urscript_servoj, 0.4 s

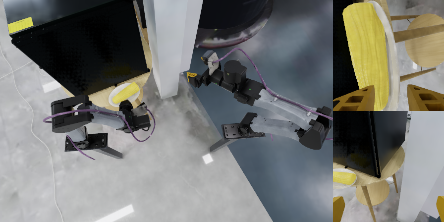R joints 48 53 38 -1 3 1, 237 -152 271, 69 67 -27, 70 -71 0, 93. L joints -80 102 39 -26 -57 -6, 177 186 35, 83 13 -54, -51 -21 -84, 30. Camera -197 2 978, 33 -2 -95, -7 -100 -1
servoj([0.8308, 0.9279, 0.6714, -0.0248, 0.0566, 0.0142]) # right
rq_move(1) # right
servoj([-1.4033, 1.7784, 0.6792, -0.4613, -0.9998, -0.1105]) # left
rq_move(174) # left

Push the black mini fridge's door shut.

rq_move(0) # right
servoj([-1.5953, 1.7257, 0.8838, -1.0499, -0.9571, -0.4906]) # left
rq_move(38) # left
